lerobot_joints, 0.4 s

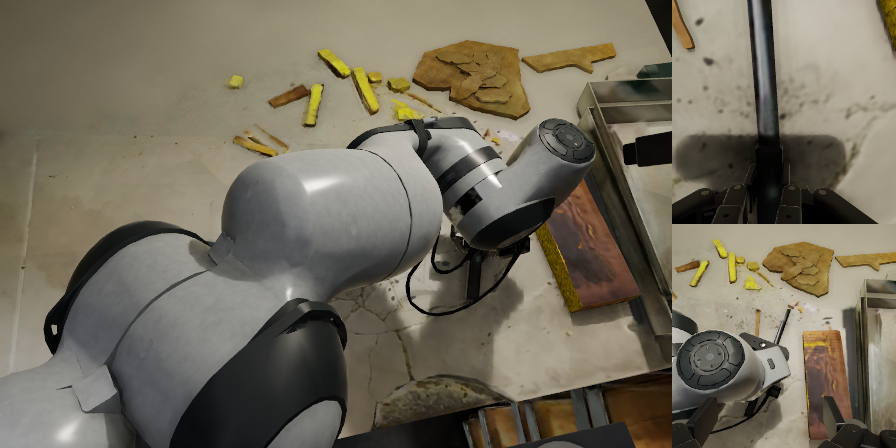R joints -7 -64 -6 -160 1 123 -9, 343 -366 396, 48 1 -88, -3 -100 -3, 89. L joints -36 52 -26 -83 27 128 -48, 392 -293 13, 0 1 -100, -39 -92 -1, 22. Camera 147 21 772, 43 -8 -90, -19 -98 0
{"right_j1.pos": -6.7, "right_j2.pos": -64.3, "right_j3.pos": -6.5, "right_j4.pos": -159.9, "right_j5.pos": 0.6, "right_j6.pos": 123.0, "right_j7.pos": -9.5, "right_grip.pos": 99, "left_j1.pos": -36.2, "left_j2.pos": 52.1, "left_j3.pos": -26.4, "left_j4.pos": -83.4, "left_j5.pos": 26.6, "left_j6.pos": 128.4, "left_j7.pos": -47.8, "left_grip.pos": 25}

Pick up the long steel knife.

{"right_j1.pos": -6.7, "right_j2.pos": -64.3, "right_j3.pos": -6.5, "right_j4.pos": -159.9, "right_j5.pos": 0.6, "right_j6.pos": 123.0, "right_j7.pos": -9.5, "right_grip.pos": 99, "left_j1.pos": -35.4, "left_j2.pos": 49.6, "left_j3.pos": -27.3, "left_j4.pos": -84.0, "left_j5.pos": 25.7, "left_j6.pos": 126.4, "left_j7.pos": -47.3, "left_grip.pos": 0}
